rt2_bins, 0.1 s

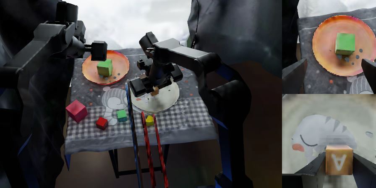R 420 -92 41, 23 8 -97, 35 -94 0, 25. L 501 145 167, 61 -12 -78, -19 -98 0, 70. Camera -128 -1 710, 62 -5 -78, -9 -100 -1

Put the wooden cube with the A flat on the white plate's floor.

0 129 128 125 128 128 128 212 128 128 128 128 128 128 50
